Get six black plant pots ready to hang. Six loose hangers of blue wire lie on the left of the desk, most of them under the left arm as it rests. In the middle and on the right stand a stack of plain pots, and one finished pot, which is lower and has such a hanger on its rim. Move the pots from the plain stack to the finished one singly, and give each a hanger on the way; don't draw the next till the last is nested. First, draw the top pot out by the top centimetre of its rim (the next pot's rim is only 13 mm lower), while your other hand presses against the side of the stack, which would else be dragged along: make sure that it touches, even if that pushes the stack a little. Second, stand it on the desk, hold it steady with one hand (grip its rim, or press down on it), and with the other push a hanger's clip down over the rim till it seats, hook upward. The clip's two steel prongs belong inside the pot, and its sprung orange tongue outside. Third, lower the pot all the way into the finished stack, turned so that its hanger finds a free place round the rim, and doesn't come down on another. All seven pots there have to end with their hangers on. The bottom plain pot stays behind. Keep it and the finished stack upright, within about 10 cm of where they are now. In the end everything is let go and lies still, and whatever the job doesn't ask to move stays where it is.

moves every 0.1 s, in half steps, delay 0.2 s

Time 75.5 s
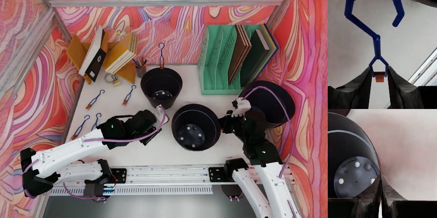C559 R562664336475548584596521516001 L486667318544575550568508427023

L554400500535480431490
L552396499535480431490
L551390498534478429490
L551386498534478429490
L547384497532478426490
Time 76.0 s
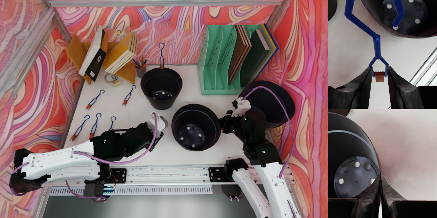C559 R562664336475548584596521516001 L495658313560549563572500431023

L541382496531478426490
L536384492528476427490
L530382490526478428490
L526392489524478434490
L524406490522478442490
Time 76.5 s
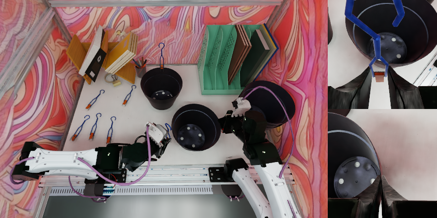C559 R562664336475548584596521516001 L505648307568518572574488433023

L524436490518480455490
L523454492514484467490
L513464498510486474490
L506472502508490481490
L500478506506494487490
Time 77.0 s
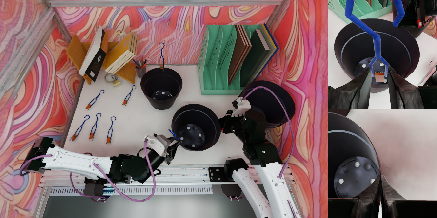C559 R562664336475548584596521516001 L512645303564499577576482437023

L498484506504496493490
L499488504503496497490
L499490504
L498490506
L496488505503498497490
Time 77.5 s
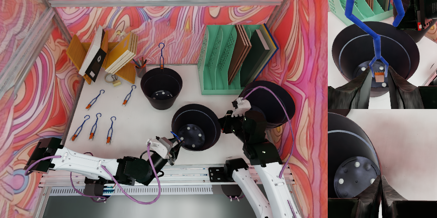C559 R562664336475548584596521516001 L513646303562497578577483438023

L496488505
L496490505503498497490
L498492506502498499490
L496488505
L494486505
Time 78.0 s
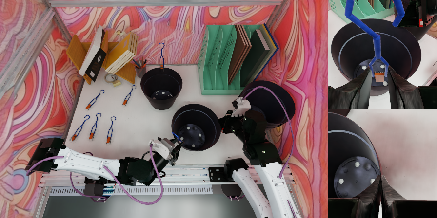C559 R562664336475548584596521516001 L514648303562498578577485438023

L494482505
L494482505
L494482505
L494482505
L494482505
L494484505
L495484503
L495484503500498494490
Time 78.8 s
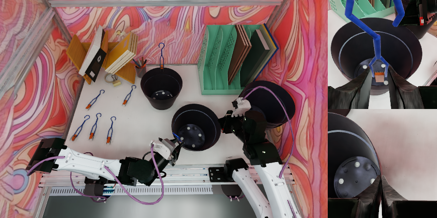C559 R562664336475548584596521516001 L514648303562498578577486438023

L495484503500498494490
L497484503500498494490
L498484501500500494490
L498486501500500494490
L498486501
L498486501
L498486501
L497486503
L495486503
L495486503
L495486503
L495486503
L495486503
L495486503
L497488503
L498490501
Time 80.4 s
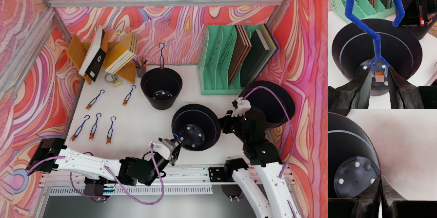C559 R562664336475548584596521516001 L514647303562497578577486438023

L498494501
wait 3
L494496500
L490494497499500498490
L489496495
L492504491500504500490
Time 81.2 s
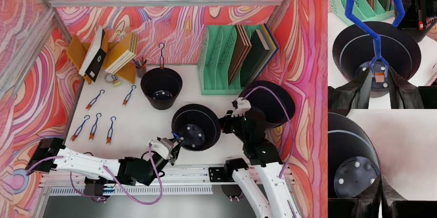C559 R562664336475548584596521516001 L513645304562495578577483438023

L497514491
L498518491501504504490
L503514490
L505512491
L505508491
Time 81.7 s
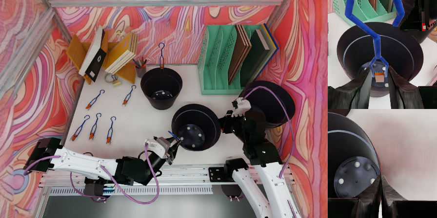C559 R562664336475548584596521516001 L511646304561495579578483439023

L505510491
L507508492
L507508492
L507508492
L507510492
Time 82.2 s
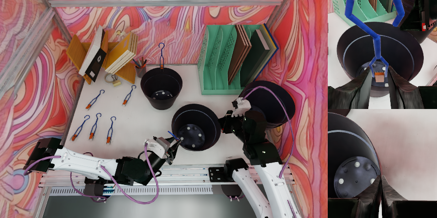C559 R562664336475548584596521516001 L511646304561495579577482439023

L507508492
L507510492
L507510492501504504490
L507510492501504504490
L507510492501504504490
L507510492501504504490
L507510492501504504490
L507510492
L507510492
L504508493
L503508497
L502506499
L502506499
L502506499
L502506499
L502506499
L502506499
L502506499
L500504500
hold
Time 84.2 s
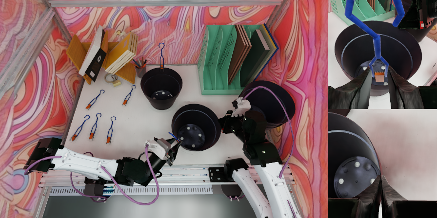C559 R562664336475548584596521516001 L512646303562495578577483438023

hold
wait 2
L500504500
L500506500499500502490
L501510498501500504490
L503510497
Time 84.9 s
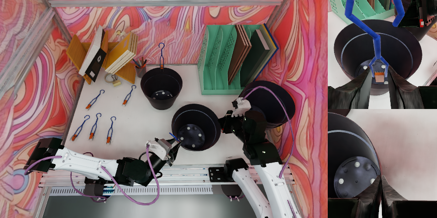C559 R562664336475548584596521516001 L512647303562496578577484438023

L505512497
L505514497501500504490
L504514499501500504490
L506512500501498504490
L506514502
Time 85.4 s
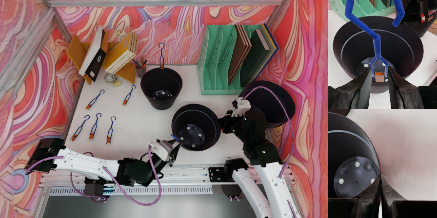C559 R562664336475548584596521516001 L512649303563498578577487438023

L506516502500498506490
L505514504
L505512504501498504490
L507516504500498506490
L507518504500498506490
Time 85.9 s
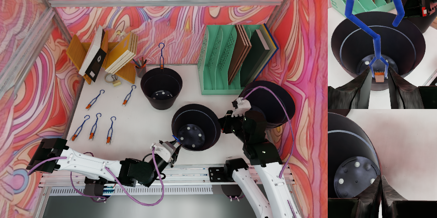C559 R562664336475548584596521516001 L514652303563500578577490438023

L508524507502496509490
L509528505501498511490
L507532504500498513490
L501534504502498513490
L497550503503498520490
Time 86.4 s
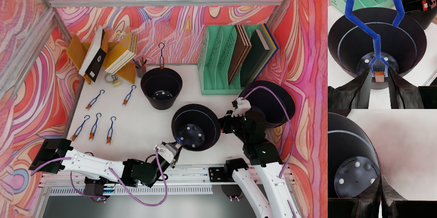C559 R562664336475548584596521517001 L515655302563501578578493438023

L494568507502498528490
L492570506502498528490
L488582507503498532490
L486592506504498537490
L483600507504500541490
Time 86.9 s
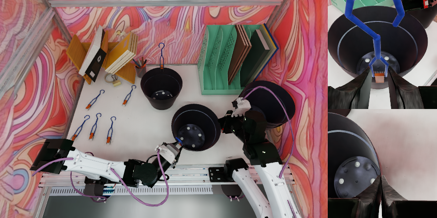C559 R562664336475548584596521517001 L515656303562501578578493438023

L481602507504500543490
L479602508505500545490
L477604508505498545490
L475608507505498547490
L473610507506498550490
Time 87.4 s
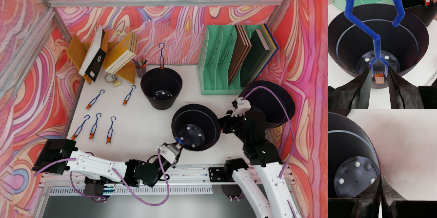C559 R562664336475548584596521517001 L516658303562501578578494438023

L471612508505498552490
L471612508505498552490
L471610508505498552490
L471610508505498552490
L471610508505498552490
L471610508505498552490
L471610506505498552490
L471610506505498552490
L471610508505498552490
L471610508505498552490
L471610508505498552490
L471610506505498552490
L477584506503500538490
L486556504503500526490
L493528502502500513490
L500502500500500500490
L497484497
L493464496
L490434493
L484406489
R501496504 L481404492497498489490
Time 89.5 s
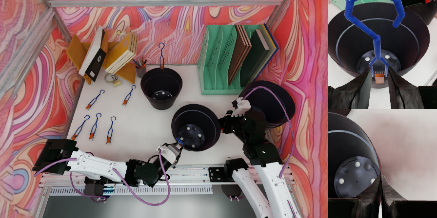C559 R562665335475549583596522516001 L516658302563503577577496437023

R507494506506500495500 L477412501495496475490
R510496507506502493500 L475432507493494469490
R516496511507504490500 L478442510494494465490
R517496511507506490500 L483458509495494469490
R519496512507506490500 L484466510494494471490
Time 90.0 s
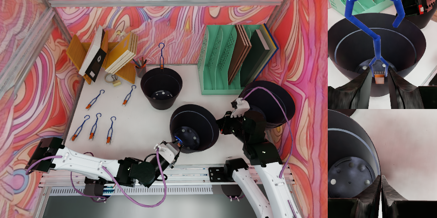C559 R560664334470549582595526519002 L514650301565502576576496435023

R519496512505506489500 L488470511495494475490
R519496512505506489500 L490474512494494477490
R519496512505506489500 L490472512496494480490
R519496512507506490500 L491470510496494480490
R519496512507506490500 L491470508495494482490
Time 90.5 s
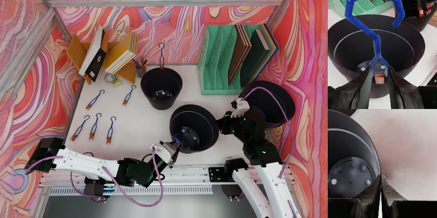C559 R560665334470549582595526519002 L513651301565500576576492435023

R519496512507506490500 L491470508495494482490
R519496512507506490500 L493470508495494482490
R519496512507506490500 L493470508495494482490
R519496512507506490500 L493470508495494482490
R517496511507506490500 L493468508495494482490
R517496511507506490500 L493470508495494482490
R517496511507506490500 L493470508495494482490
R517496511505506489500 L493470508495494482490
R517496511505506489500 L494470507495494482490
R517496511507506490500 L493468508495494482490
R517496511507506490500 L493470508495494482490
R517496511505506489500 L493470508495494482490
R517496511505506489500 L494468507495494482490
R517496511505506489500 L493468508495494482490
R517496511505506489500 L493470508495494482490
R517496511507506490500 L493470508495494482490
R517496511505506489500 L491470508495494482490
R517496511505506489500 L493470508495494482490
R517496511505506489500 L491470508495494482490
R517496511505506489500 L491468508495494482490
R517496511505506489500 L493470508495494482490
R517496511505506489500 L479440506494496471490
R517496511507506490500 L468412503491498460490
R517496511505506489500 L467414505492498462490
R519496512505508489499 L469420507492496464490
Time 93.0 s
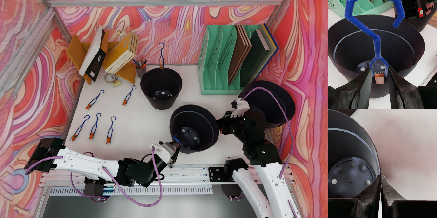C559 R559664334470549582595526519002 L513650302565499576575491435023

R525498514506510487499 L477436508493494469490
R528500512506512487499 L481454509495492475490
R528500512506512487499 L485460508494492479490
R528500512506512487499 L485462508494492479490
R528500512506512487499 L485462508496492480490
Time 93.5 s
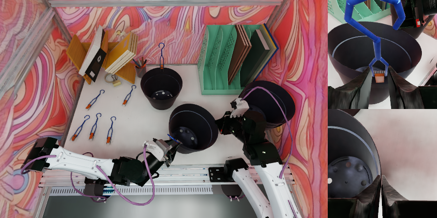C559 R558664334468548581594527521002 L511645302566496575574485434023

R528500512504512487499 L484462510496492480490
R528502512504512487499 L484462510496492480490
R528502512504512487499 L485462508496492480490
R528502512503512489499 L485462508496492480490
R528502512503512489499 L485462508496492480490
R528502512503512489499 L485462508496492480490
R528502512503512489499 L485462508495492482490
R528502512503512489499 L485462508495492482490
R528502512503512489499 L485462508495492482490
R528502512503512489499 L485462508495492482490
R528502512503512489499 L485462508495492482490
R528502512503512489499 L485462508495492482490
R528502512503512489499 L485462508495492482490
R528502512503512489499 L485462508495492482490
R528502512503512489499 L485462508495492482490
R528502512503512489499 L485462508495492482490
R528502512503512489499 L485462508495492482490
R528502512503512489499 L485462508495492482490
R528502512503512489499 L485462508495492482490
R528502512503512489499 L485462508495492482490
R528502512503512489499 L485462508495492482490
R528502512503512489499 L484462510495492482490
R528502512503512489499 L485462508495492482490
R528502512503512489499 L483464509495492482490
R528502512503512489499 L480466513495492482490
R528502512503512489499 L478468512495492482490
R526502512503512489499 L478470510495492482490
R526502512503512489499 L478470512495492482490
R528502512503512489499 L478472512494492484490
R528502512503512489499 L480476513496492484490
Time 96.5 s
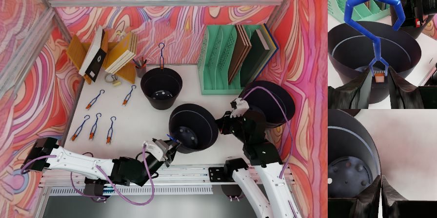C559 R558664334468548582594526522002 L511646302566495575574484434023

R528502512503512489499 L481478513496490486490
R528502512503512489499 L483482514497490489490
R528502512503512489499 L485486514497490491490
R526502512503512489499 L487490515498490493490
R528502512503512489499 L489496516497488495490
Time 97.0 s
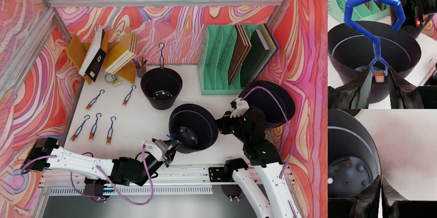C559 R559664334468548582594526522002 L510646302566495575573484434023

R528502512503512489499 L492502514499488498490
R526502512503512489499 L494508515498488499490
R524502511503512490499 L492510514498488499490
R522502509502512492499 L490512514498490499490
R521502508502512494499 L488516513499490502490
R521502508502512494499 L486522512499490504490
R521502508502512494499 L485542514502488515490
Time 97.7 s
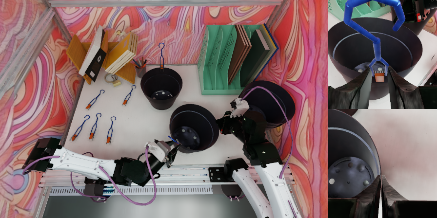C559 R559664335469548582595523522002 L511649301566497575574486434023

R521502508502512494499 L480558517504488522490
R519502508502510494499 L480554519504488522490
R519502508501510496499 L475556520503488524490
R518500510501510496499 L475554520505486525490
R518500510504510495499 L473560521505486526490
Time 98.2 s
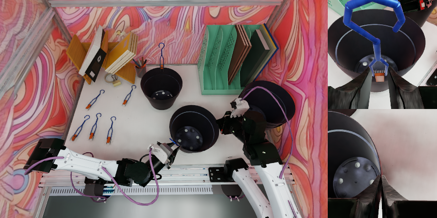C559 R560664335470548582595523521002 L512655301567500574574491433023

R518498510504510495500 L470566522505486531490
R518498510504510495499 L468560524506486529490
R517498511503510497500 L466564523507484531490
R517498511503510497500 L466570523507484533490
R518498510504510495500 L463576525508484538490
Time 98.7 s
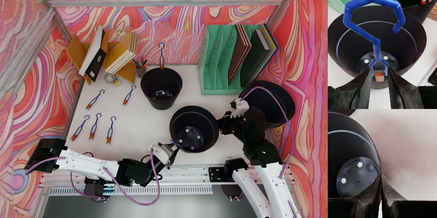C559 R560664334470549582595523521002 L512657301567501574574492433023

R518498510504510495500 L463580525507484540490
R516498511503510497500 L461582526509484540490
R517498511503510497500 L461582526509484540490
R518498510504510495500 L461582526509484540490
R516498511504510495500 L461582526508484542490
R516498511503510497500 L463582526508484542490
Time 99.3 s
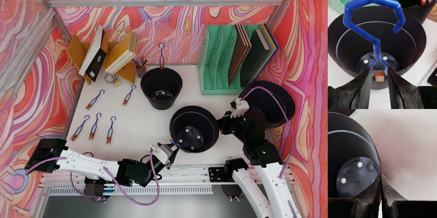C559 R560664334470549582595523521002 L512657301567500574574491433023

R517498511503510497500 L463582526508484542490
R517498511503510497500 L463582525508484542490
R516498511503510497500 L463582526508484542490
R516498511503510497500 L461580526508484542490
R516498511503510497500 L461580526508484542490
R516498511503510497500 L461580526508484542490
R516498511503510497500 L467582521508488542490
R516498511503510497500 L470588518508490542490
R516498511503510497500 L473592513508494544490
R516498511503510497500 L476598510506496543490
R516498511503510497500 L477598508506498543490
R516498511503510497500 L476600510506498543490
R516498511503510497500 L474600511506496543490
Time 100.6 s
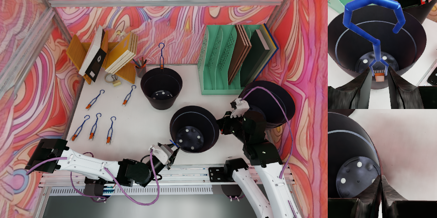C559 R560664334470549582595523521001 L512657301567501574574491433023

R516498511503510497500 L474600511506496543490
R516498511503510497500 L473602513508496544490
R516498511503510497500 L473602513508496544490
R516498511503510497500 L473602513507496546490
R516498511503510497500 L473602513507496548490
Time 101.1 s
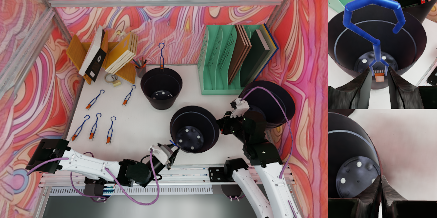C559 R560664334471549582595523520001 L512658301568500574573490433023

R516498511503508497500 L473604513507496548490
R514496510503508497500 L473606513507496548490
R514496510503508497500 L473606513507496548490
R514496510503508497500 L471608512507496548490
R514496510505508497500 L471610512508496550490
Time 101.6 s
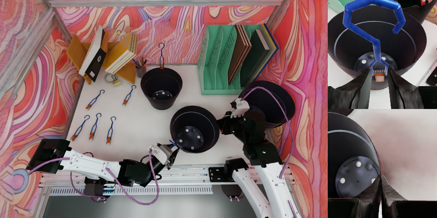C559 R560665334471549582595523520001 L512658301568499574573489433023

R512496510505508497500 L473610513508496550490
R512496510503508497500 L473612515508496550490
R512496510503508497500 L473612515507496552490
R511496512505506497500 L471614512507496552490
R509494511505506497500 L471616512507496554490
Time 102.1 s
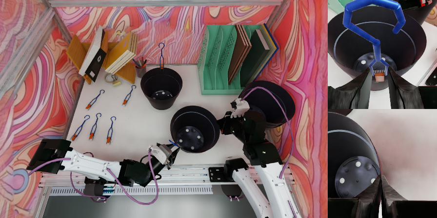C559 R561665334472550582596522519001 L512658301567498574573488433023

R509494511505506497500 L471616512507496554490
R509494511505506497500 L471616512507496552490
R509494511505506497500 L471616512507496552490
R509494511505506497500 L471616514507496552490
R509494511505506497500 L469614514507496554490
R509494511505506497500 L500500500500500500490
R509494511505506497500
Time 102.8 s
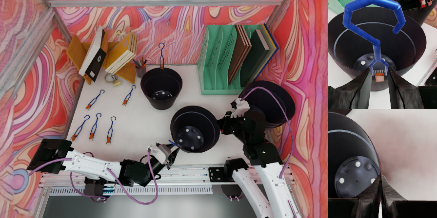C559 R561665334472550582596522519001 L512658302567497574573487433023

R509494511505506497500 L500506500
R509494511505506497500 L499510504
R509494511505506497500 L499510504
R509494511505506497500 L499510504
R509494511505506497500 L499510504
R507494511505506497500 L498510506
R509494511505506497500 L498510506
R509494511505506497500 L499510504
R507494511504506499500 L499510502
R507494511504506499500 L499510504
R507494511504506499500 L499510504
R507494511504506499500 L499510504
R507494511504506499500 L499510502
R507494511504506499500 L499510502
R507494511504506499500 L499510502
R507494511504506499500 L499510502
R507494511504506499500 L499510502
R507494511504506499500 L499510502
R507494511504504499500 L498508501
R507494511504504499500 L498510501
R507494511504504499500 L499506502
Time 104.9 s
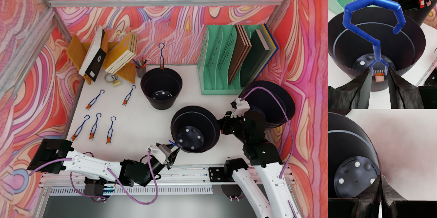C559 R561665335473550582596522518001 L512658301568497574573486433023

R507494511504504499500 L500502500499500502490
R507494511504504499500 L500500500500500500490
R507494511504504499500
R507494511504504499500
R507494511504504499500
R507494511504504499500
R505494510504504499500
R505494510504504499500
R507494511504504499500
R507494511504504499500
R507494511504504499500
R506494508504504499500 L500498500
R505494510504504499500 L500494500499500498490
R505494510504504499500 L500494500499500498526
R507494511504504499500 L500494500499500498526
R506494508504504499500 L500494500499500498524
R493498502 L502484501498500491500
R484500497498494506500 L502476501498500487500
R480500496498492506500 L502476501498500487500
R478502496498490508500 L502476501498500487500
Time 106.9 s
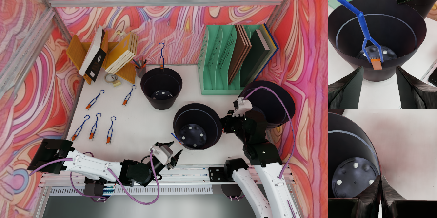C559 R565664336480548585598517513001 L512661301568500574573490433048

R478502496498490508500 L488474484498508487500
R478502496497490510500 L472472469499514489500
R475502494497488510500 L452468450499522489500
R475502494497488510500 L440464436499530489500
R475502494497488510500 L454472451498524491500
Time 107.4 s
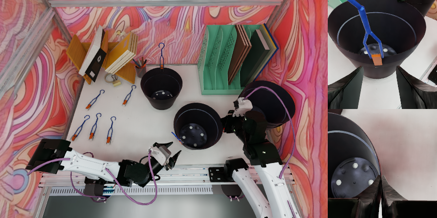C559 R565664336481548586598517512001 L509660299571499571570490430048

R475488494497488510500 L449488489496514501500
R475474493497488510500 L445506523492506512500
R475468493497488510500 L448512528492506514500
R474454490497488510500 L452514548488498513500
R474448488497488511500 L464522558485492516500
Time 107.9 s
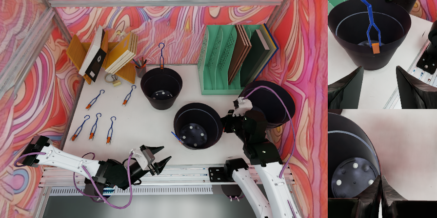C559 R565662337481548586598516512001 L497655296577500564564487424048

R473444486496488513500 L471524571482488520500
R474458484494488513500 L481508549484494512500
R471454485494488515500 L484490545484494506500
R468448488492488514500 L486484548483494501500
R465434492491486516500 L479480565483488501500
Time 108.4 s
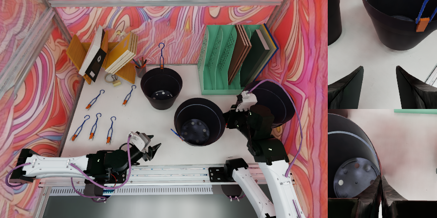C559 R565653338481546587598515513001 L489663310568517571573494432048

R465446492494486515500 L486472554487488496500
R460444494493484517500 L490472549487492496500
R454440495492482519500 L489474551486492498500
R449422502492480521500 L481472570485488500500
R451436498494482519500 L487466557491490495500
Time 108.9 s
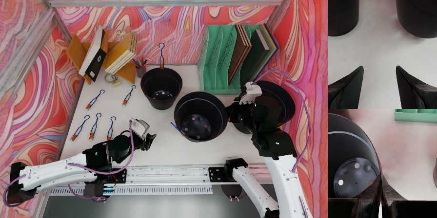C559 R564642340481546587598516513001 L483666322558530575580494440048

R446438500492480521500 L490466553493494496500
R444440500491480522500 L489466557493494496500
R441422509491480522500 L482462574492490498500
R444438504493480523500 L487460565499492498500
R440444505494480521500 L488462561499496498500
